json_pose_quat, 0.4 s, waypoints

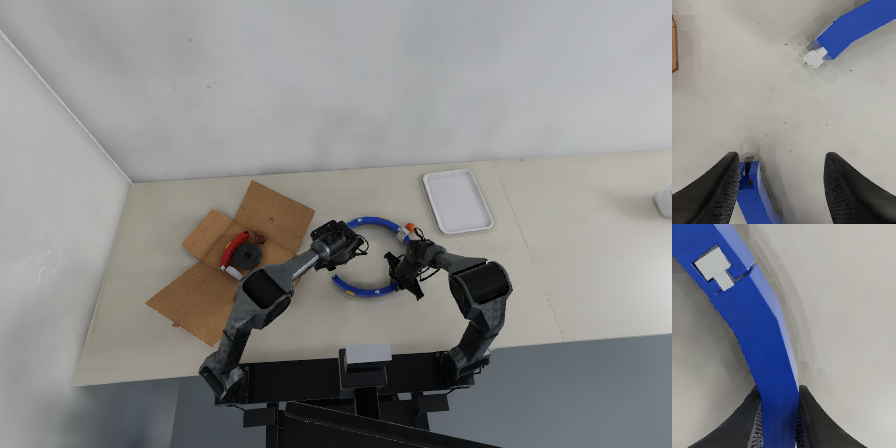R 246 -189 28, -8 15 -99, -88 -48 0, 18. L 321 -6 78, 12 5 -99, 47 -88 1, 49. Camera -99 27 1070, 49 -3 -87, -7 -100 0
{"right": {"position": [0.246, -0.189, 0.028], "rotation": [0.043, -0.858, 0.506, 0.074], "gripper": 0.018}, "left": {"position": [0.321, -0.006, 0.078], "rotation": [0.011, -0.968, -0.242, -0.067], "gripper": 0.049}}

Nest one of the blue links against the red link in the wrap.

{"right": {"position": [0.242, -0.151, 0.032], "rotation": [0.057, -0.762, 0.641, 0.069], "gripper": 0.000}, "left": {"position": [0.321, -0.004, 0.075], "rotation": [0.014, -0.968, -0.242, -0.067]}}
